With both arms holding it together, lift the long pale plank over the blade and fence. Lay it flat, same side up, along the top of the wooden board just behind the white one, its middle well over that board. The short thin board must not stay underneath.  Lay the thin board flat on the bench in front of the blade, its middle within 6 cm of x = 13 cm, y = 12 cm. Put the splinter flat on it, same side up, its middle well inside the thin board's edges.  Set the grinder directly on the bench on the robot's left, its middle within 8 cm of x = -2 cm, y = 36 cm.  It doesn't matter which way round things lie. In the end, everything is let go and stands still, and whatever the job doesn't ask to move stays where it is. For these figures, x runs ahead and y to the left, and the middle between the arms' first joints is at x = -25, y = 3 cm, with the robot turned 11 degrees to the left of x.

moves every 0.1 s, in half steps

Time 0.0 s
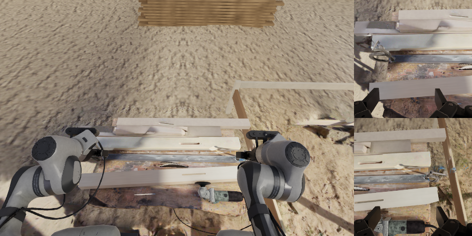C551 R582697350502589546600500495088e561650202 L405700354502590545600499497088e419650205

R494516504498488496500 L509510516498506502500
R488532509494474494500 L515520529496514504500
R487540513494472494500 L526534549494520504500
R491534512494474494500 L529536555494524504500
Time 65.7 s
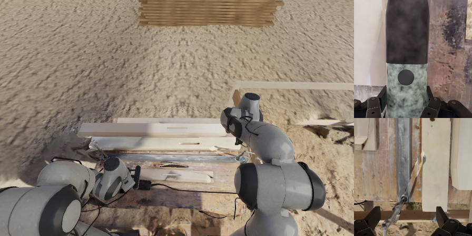C551 R587741401501600500500500600088e566629292 L428781345501600508496508400060e413624275

L494510506
L496510506
L498510504
L498508506
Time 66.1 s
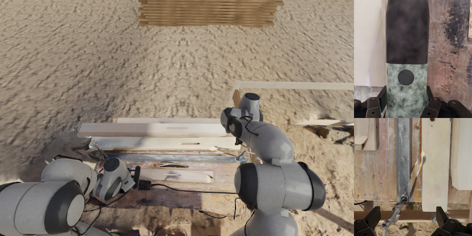C551 R587741401501600500500500600088e566629292 L427783345501600508495508400060e414624278

L498508504
L498508504
L498506504
L498506504
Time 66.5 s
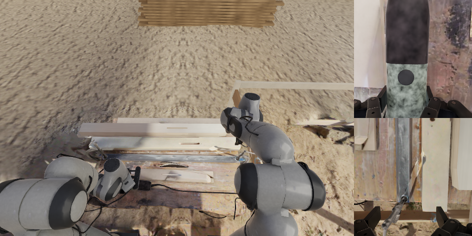C551 R587741401501600500500500600088e566629292 L427784345501600508495508400060e415625280

L498506504
L498506504
L500504504
L500506502
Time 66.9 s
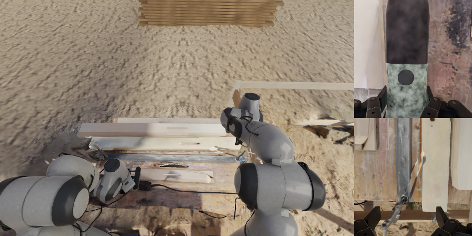C551 R587741401501600500500500600088e566629292 L427785345501600508495508400060e415625282

L500504504
L498502504
L498500504500498500528
L498500502500500500529
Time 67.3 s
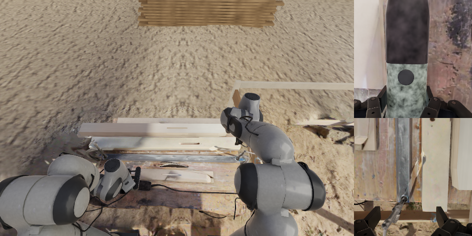C551 R587741401501600500500500600088e566629292 L427785346500600508496508400061e416625282

L500500502500500500529
L500502500502500500527
L498508492498498500518
L498508490498498500508
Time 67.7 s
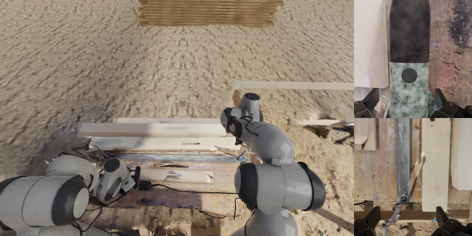C551 R587741401501600500500500600088e566629292 L427785346501600509496509400089e415625282

L500506496
hold
hold
L500486498
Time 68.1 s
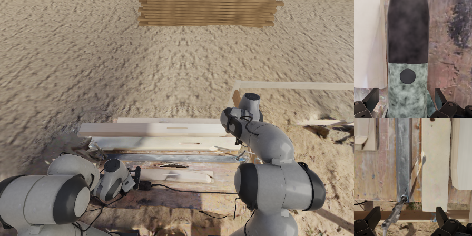C551 R587741401501600500500500600088e566629292 L427785346501600509496509400089e415625281

L500472498
L500452496
L500442494
L500428498494500500500
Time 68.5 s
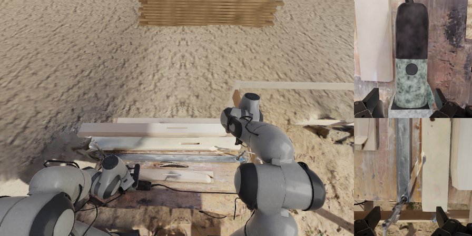C551 R587741401501600500500500600088e566629292 L427775346500600509496509400089e410624267

L502420502490500500500
L505412512486502501500
L505414516486502501500
L504452508490500498500
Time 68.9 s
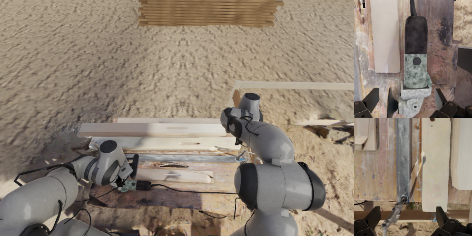C551 R587741401501600500500500600088e566629292 L427758349500600501496501400089e404625253

L502488500
L502512494
L502504498
hold
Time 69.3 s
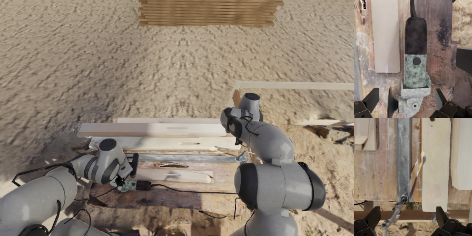C551 R587741401501600500500500600088e566629292 L427758348500600500496500400089e404625252

hold
hold
hold
hold
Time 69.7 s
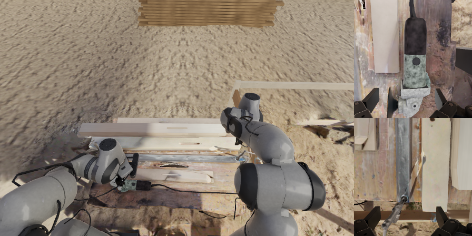C551 R587741401501600500500500600088e566629292 L428758348500600500496500400089e404625252

hold
hold
hold
hold
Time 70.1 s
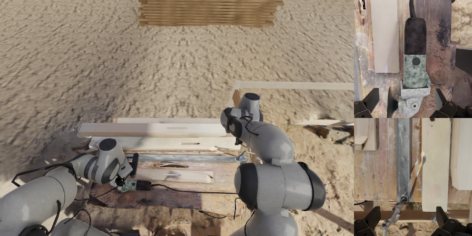C551 R587741401501600500500500600088e566629292 L428758348500600500496500400089e404625252

hold
hold
hold
hold
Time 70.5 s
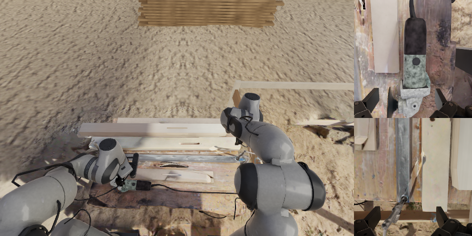C551 R587741401501600500500500600088e566629292 L428758348500600500496500400089e404625252

hold
hold
hold
hold
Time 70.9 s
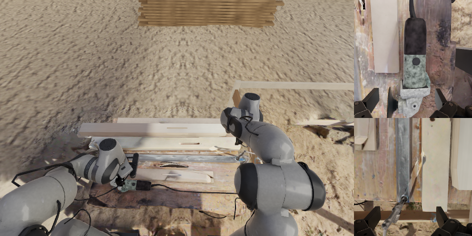C551 R587741401501600500500500600088e566629292 L428758348500600500496500400089e404625252

done
